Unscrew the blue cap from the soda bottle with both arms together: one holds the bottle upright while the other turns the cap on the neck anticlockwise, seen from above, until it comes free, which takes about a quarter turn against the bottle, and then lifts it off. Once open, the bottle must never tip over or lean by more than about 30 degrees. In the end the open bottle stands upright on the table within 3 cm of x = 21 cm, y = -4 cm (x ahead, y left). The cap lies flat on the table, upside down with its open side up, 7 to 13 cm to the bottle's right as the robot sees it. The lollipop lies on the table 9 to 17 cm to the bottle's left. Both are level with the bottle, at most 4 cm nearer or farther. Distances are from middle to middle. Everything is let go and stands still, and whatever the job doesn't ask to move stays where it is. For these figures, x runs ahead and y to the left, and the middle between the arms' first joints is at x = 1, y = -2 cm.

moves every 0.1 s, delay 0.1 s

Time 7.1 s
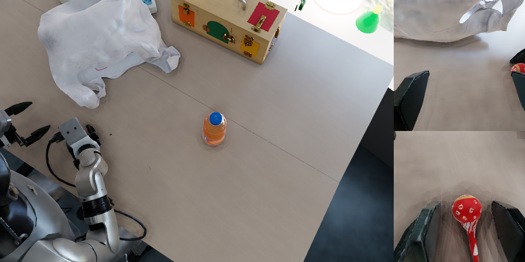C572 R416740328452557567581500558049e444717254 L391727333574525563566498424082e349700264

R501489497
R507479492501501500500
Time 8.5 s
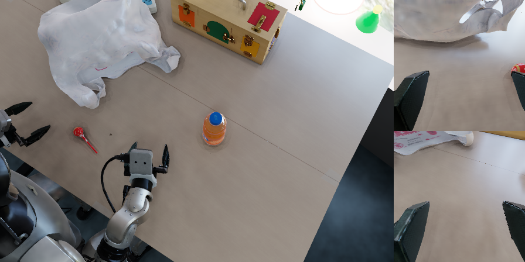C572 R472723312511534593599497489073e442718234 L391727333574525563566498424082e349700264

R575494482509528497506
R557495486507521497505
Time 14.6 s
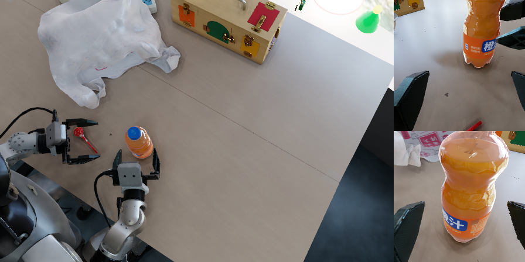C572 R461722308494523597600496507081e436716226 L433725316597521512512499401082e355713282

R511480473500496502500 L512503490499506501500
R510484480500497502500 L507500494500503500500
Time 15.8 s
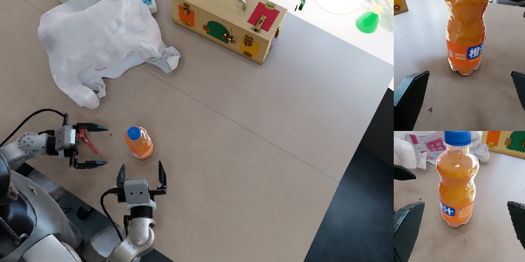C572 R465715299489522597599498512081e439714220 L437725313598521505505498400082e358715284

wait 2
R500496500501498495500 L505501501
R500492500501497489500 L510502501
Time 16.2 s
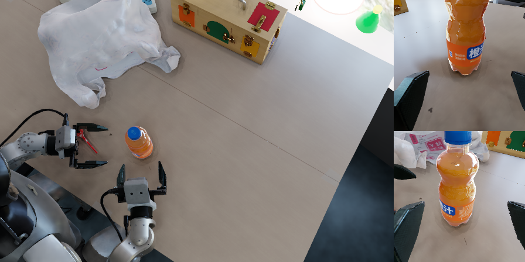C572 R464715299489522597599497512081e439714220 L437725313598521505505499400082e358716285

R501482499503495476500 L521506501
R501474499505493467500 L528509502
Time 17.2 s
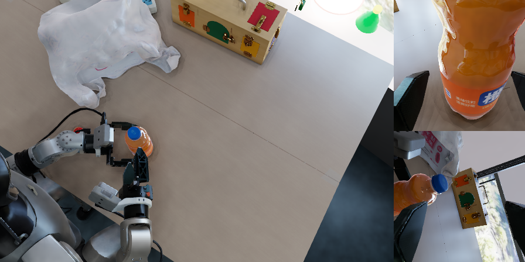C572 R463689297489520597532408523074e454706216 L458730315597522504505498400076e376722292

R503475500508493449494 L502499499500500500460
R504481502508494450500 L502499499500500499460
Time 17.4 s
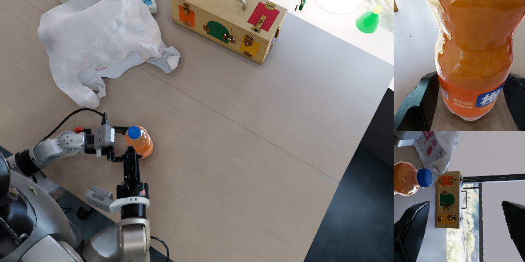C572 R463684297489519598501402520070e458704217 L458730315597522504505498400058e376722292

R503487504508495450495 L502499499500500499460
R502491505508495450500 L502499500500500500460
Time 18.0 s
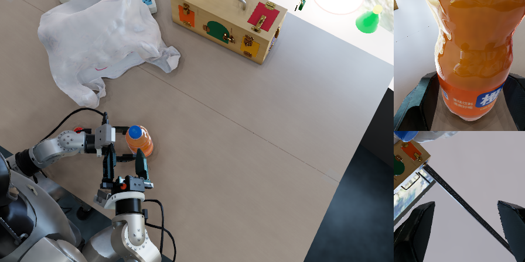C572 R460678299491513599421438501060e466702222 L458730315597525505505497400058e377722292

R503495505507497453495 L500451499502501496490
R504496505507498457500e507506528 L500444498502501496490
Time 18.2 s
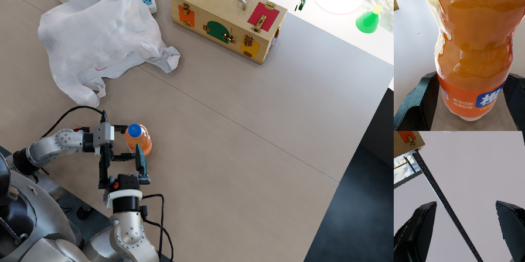C572 R458677300490511599407464495057e468702226 L458725315596526505506498400058e378722293

R506497504505500468500e504506523 L499447497501501496490
R508498503503502477500 L498451496500501497490
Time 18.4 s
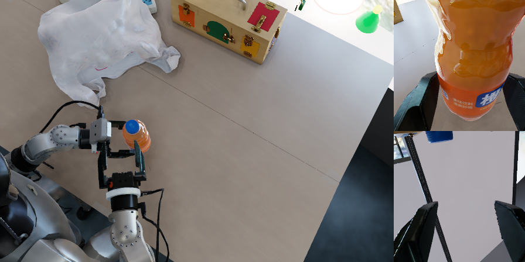C572 R457676301490509599401489491055e469703230 L458717315597525505505499400058e381722295

R508499502501502489500 L497464497
R507497501501502496500 L498474498
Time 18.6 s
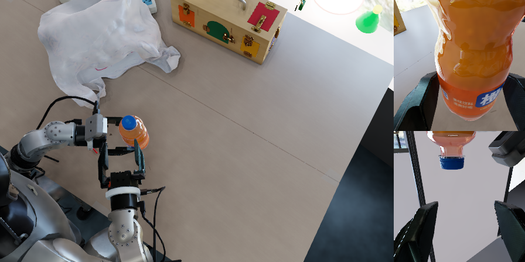C572 R458677301491509599400501491055e469703232 L458709315597524505505499400058e385721298

R506497501 L498486498
R506496501 L500490498
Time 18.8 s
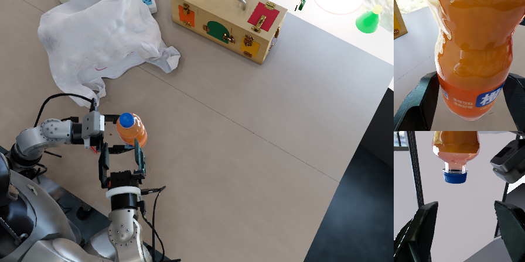C572 R458677301491510599401504491055e469703233 L458706315597525505505499400058e388721300

R505496501 L501492498500501497490
R505496501 L502492498501501496490
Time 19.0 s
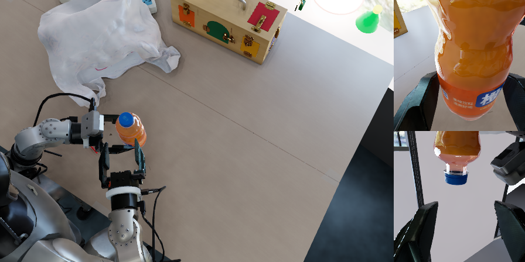C572 R458677301491510599401504491055e469703233 L457706315597526505506498400058e388721300

R505497501 L502491498501501496490
R504498501 L502491498501501496490
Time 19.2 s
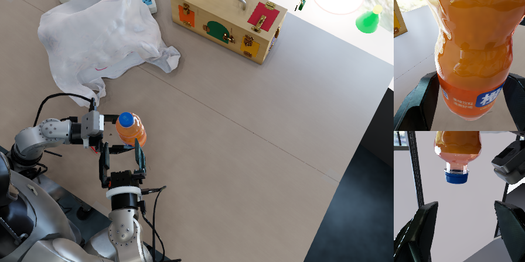C572 R458676301491509599400504491055e469703233 L457706315597525505506498400058e388721300

R502499500 L501493498
L501495499
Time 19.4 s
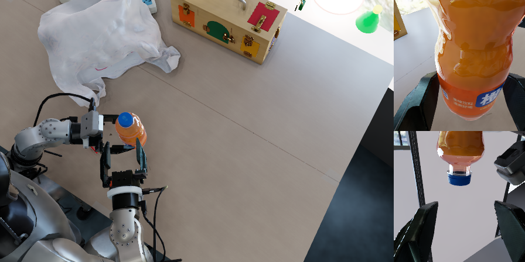C572 R459676301492509599400504492055e469703233 L457705314597524505505498400058e388721300

L500497500
hold
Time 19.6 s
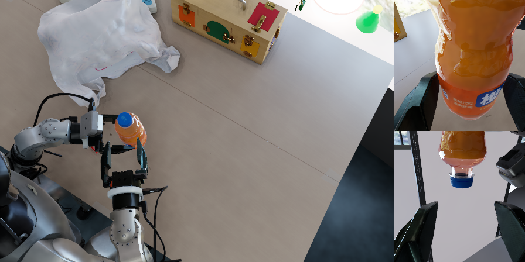C572 R459676301492509599400504492055e469703233 L458704314597523504505498400058e388721300

hold
hold
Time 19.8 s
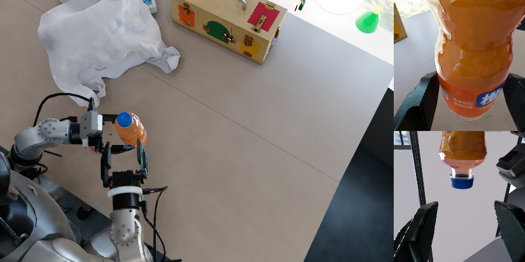C572 R459676301492509599400504492055e469703233 L458704314597522504505499400058e388721300

hold
R500500505
R500501510
R499503520500500500495
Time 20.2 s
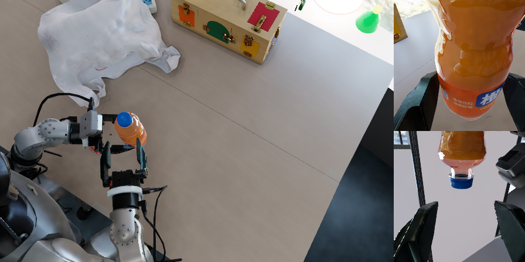C572 R459676303491508599400504491055e470703235 L458704314597522504505499400058e388721300

R499505527500500500495
R499506530499500500495
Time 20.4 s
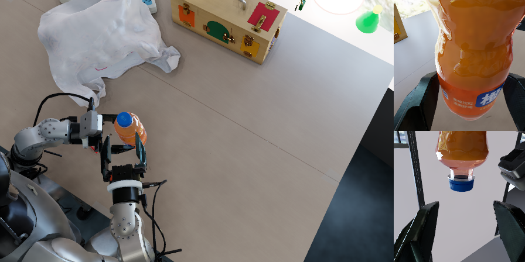C572 R458675305491507599400503491052e470704238 L458704314597522504505499400058e388721300

R499508529e503498516
R499507521e504496507
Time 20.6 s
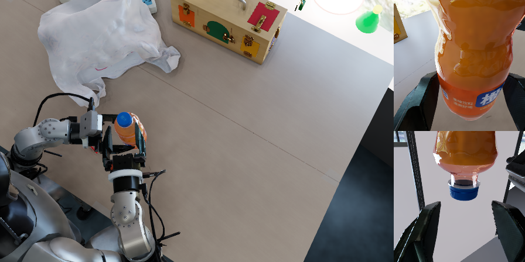C572 R458676311491507599400503491049e470704242 L458704314597522504505499400058e388721300

R498504514
R499500507500500499460
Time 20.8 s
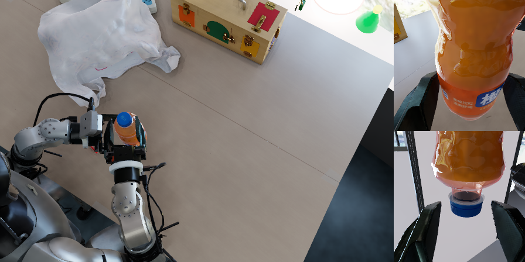C572 R458678314491509599400502491049e470704243 L458704314597522504505499400058e388721300

R499499503500500499460
R499499501500500499465
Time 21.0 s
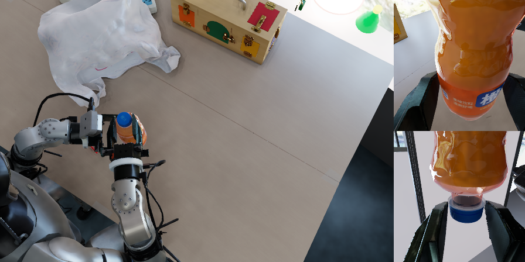C572 R458678315491509599400502491033e471703244 L458704314597522504505499400058e388721300

R499499501500500499471
R500499501501501499471
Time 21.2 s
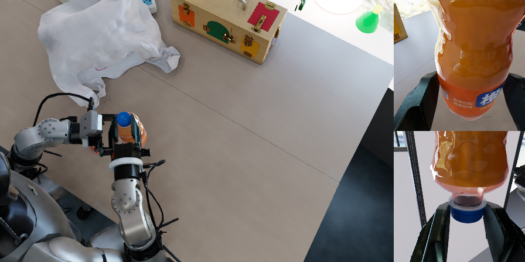C572 R458678315491509599400503491030e471703244 L458704314597522505505499400058e388721300

R500499500501501499471
hold
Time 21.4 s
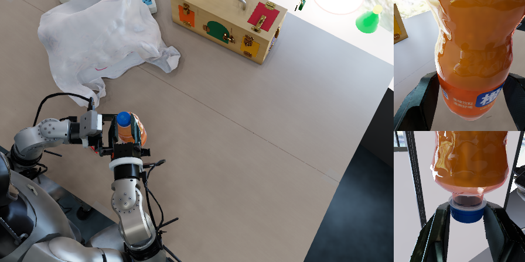C572 R458678315492509599400503491030e471703244 L458704314597522505505499400058e388721300

hold
hold
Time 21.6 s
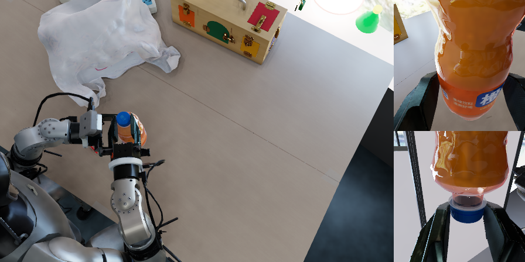C572 R458678315492509599400503492030e471703244 L458704314597522505505499400058e388721300

hold
R500500500500497500490 L500501500500502501490
R499500500500494500490 L500501500500504501490
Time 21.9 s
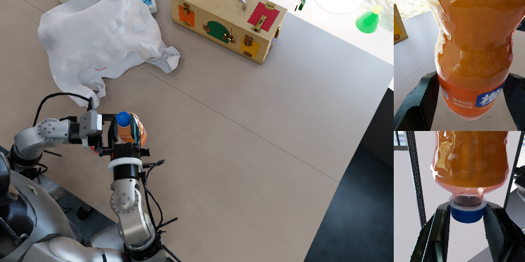C572 R458678315492508599400504492030e471703244 L458704314597522505505499400058e388721300

R500500500500487500490 L500501499500509501490
R500500500499482500490e510486482 L501502498500513500490
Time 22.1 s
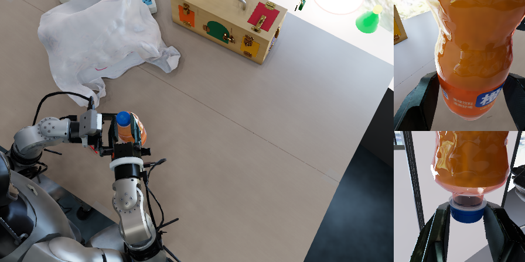C572 R458677315488508599401504488030e471703243 L457704315597522502503499400058e388720301

R499499500500477500490e515477478 L501501498500517500490
R499499499500475501490 L500500498499519500490
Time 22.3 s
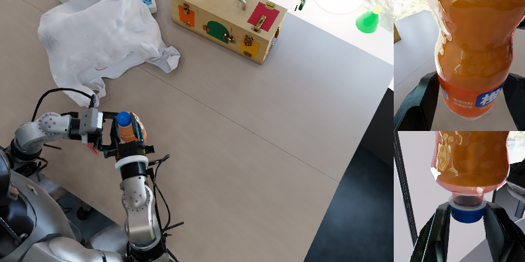C572 R458678315473510596404504473030e474699239 L458704315597522493493499400058e387719304

R498498499501473502490 L500499497499520500490
R498497499501472501490e516465496 L500499497499520499490
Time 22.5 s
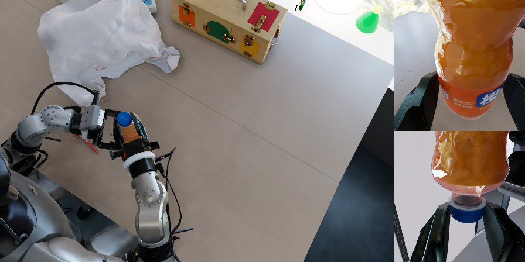C572 R458678315463510592408503462030e476695237 L458704315596523485484499401058e386719307

R498497499502472501490 L500498497499519499490
R499497498502473502490 L499498497499520499490
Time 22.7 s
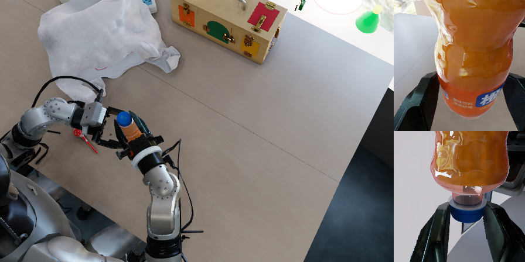C572 R457678315447511584415503447030e479689237 L458704315594523474474499404058e386717310

R500498498501473502490 L499498498499520499490
R501498497501473501490 L499498499499519499490
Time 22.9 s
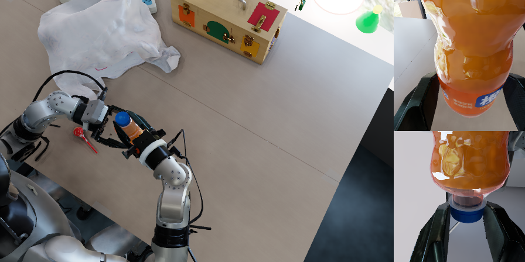C572 R456678314433510574426503433030e480685240 L458704315590523463462499407058e386716313

R503499498501476501490 L499498500499517500490
R503501498500478501490 L499498501499516499490
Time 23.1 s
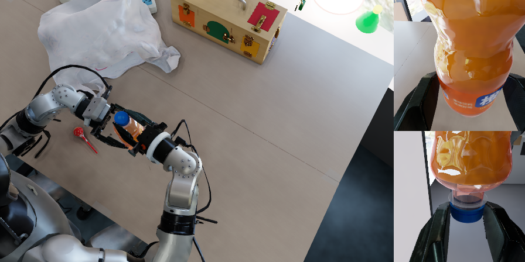C572 R456678314419509558442503419030e482681246 L459705314584523451450498414058e387713317

R503500498500484501490 L500497501499512499490
R503498498500489500490 L500497502499508499490
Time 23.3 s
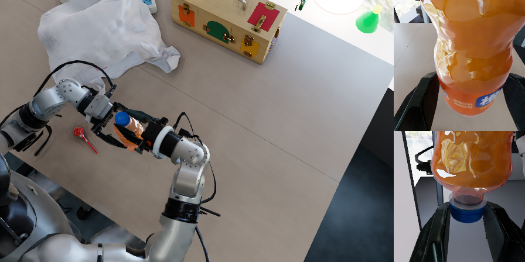C572 R456678314414509551449503414030e482680249 L459705314580523445444498417058e388712318

R502495498500494501490 L500496502500504499490
R502491499 L500494503
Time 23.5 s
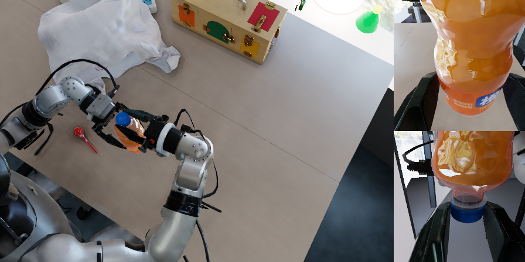C572 R457678313411509544456502410030e481679252 L459706314577523441440497420058e389711319

R502487500e502485500 L500494504
R502484500e502482498 L500494504
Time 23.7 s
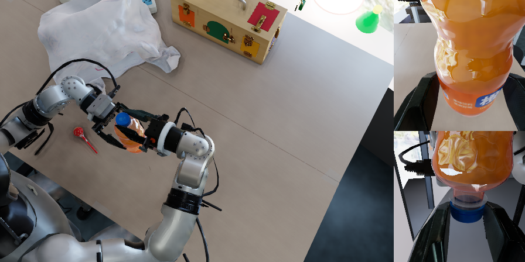C572 R457678313410510543457502410030e481678253 L459705314577523440439497421058e389711319

R502486500 L500494504
R502491500502502502490 L500496504
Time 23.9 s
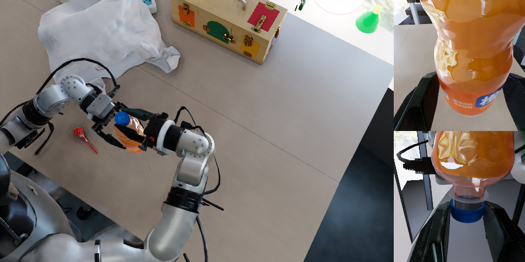C572 R456677313410511543457502410030e482675253 L459705314577522440439498421058e389711319

R502491500502501501490 L500498504
R503490500 L500499503
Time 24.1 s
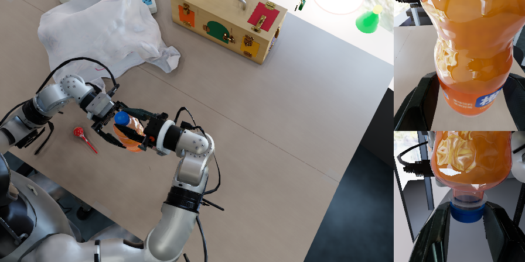C572 R456677313410510543457501410030e482675253 L459704314577522440439499421058e389711320

R503491500 L500500502
R503491500
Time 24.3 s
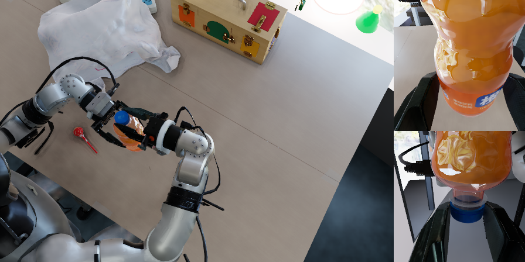C572 R456677313411511544456501410030e482675253 L459704314577522440439498421058e389711320

R502492500
R502493500
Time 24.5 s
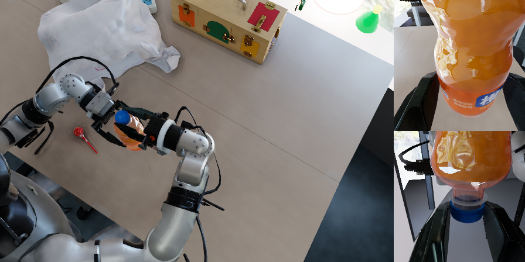C572 R457676314411509544456502410030e482675253 L459704315577522441439498420058e389711320

R501496500
hold
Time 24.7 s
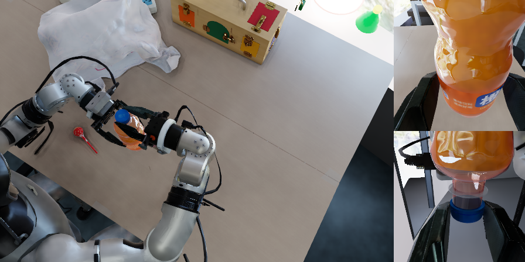C572 R457675314411509544456502410030e482674253 L459704315578522441440498420058e389711320

hold
hold
